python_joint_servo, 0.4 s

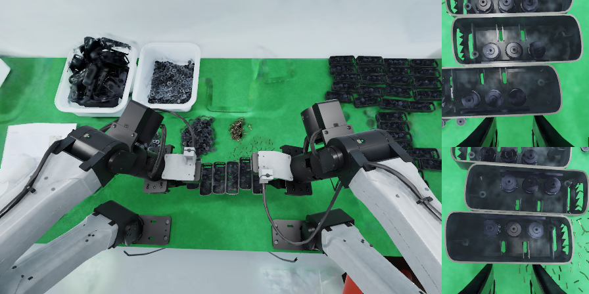R joints 14 55 35 -62 -28 -77, 128 -118 83, 2 48 -88, 100 5 4, 27. L joints -25 56 35 -57 24 63, 124 96 76, 0 -45 -89, -100 0 0, 28. Camera 6 -18 604, 35 4 -93, 3 -100 -3
right.servo_j([0.241, 0.955, 0.612, -1.081, -0.482, -1.351])
right.gripper.move(0.027)
left.servo_j([-0.435, 0.978, 0.603, -0.989, 0.426, 1.094])
left.gripper.move(0.028)

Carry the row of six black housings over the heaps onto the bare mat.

right.servo_j([0.402, 0.808, 0.489, -0.982, -0.564, -1.132])
right.gripper.move(0.026)
left.servo_j([-0.407, 0.806, 0.494, -0.981, 0.554, 1.117])
left.gripper.move(0.027)
